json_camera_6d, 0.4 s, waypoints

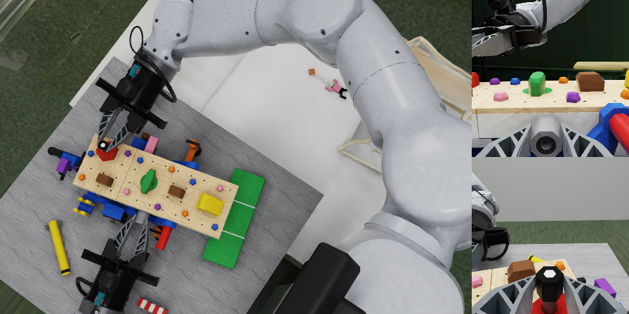R -229 -23 991, -56 83 6, -81 -56 15, 18. L -172 117 1017, 34 -92 20, 94 33 -8, 20. Camera 1240, 0 -23 -97
{"right": {"position": [-0.229, -0.023, 0.991], "rotation": [-0.161, -0.032, -0.986, -0.812, -0.563, 0.151], "gripper": 0.018}, "left": {"position": [-0.172, 0.117, 1.017], "rotation": [-0.003, -0.219, -0.976, 0.939, 0.335, -0.078], "gripper": 0.020}}

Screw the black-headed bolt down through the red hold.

{"right": {"position": [-0.229, -0.023, 0.994], "rotation": [-0.162, -0.032, -0.986, -0.813, -0.562, 0.152], "gripper": 0.000}, "left": {"position": [-0.171, 0.117, 1.017], "rotation": [-0.003, -0.219, -0.976, 0.939, 0.335, -0.078], "gripper": 0.000}}
